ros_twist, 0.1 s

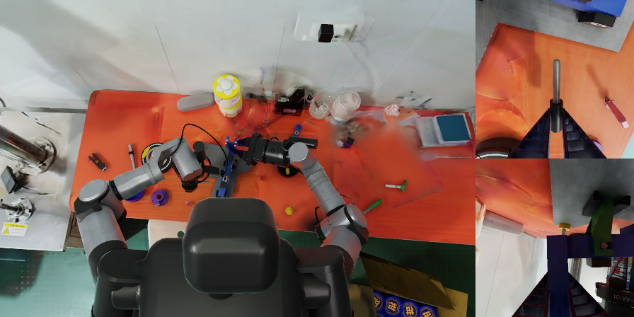R 459 -19 104, 32 81 -49, -95 26 -20, 20. L 340 135 47, -2 0 -100, -100 2 2, 15. Camera 41 -34 1244, 31 0 -95, -1 -100 0

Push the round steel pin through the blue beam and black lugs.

right_twist: {linear: {x: 0.000, y: 0.000, z: 0.000}, angular: {x: 0.00, y: 0.00, z: 0.00}}
right_gripper: {position: 0.000}
left_twist: {linear: {x: -0.046, y: -0.032, z: 0.000}, angular: {x: -0.04, y: -0.05, z: -0.63}}
left_gripper: {position: 0.000}
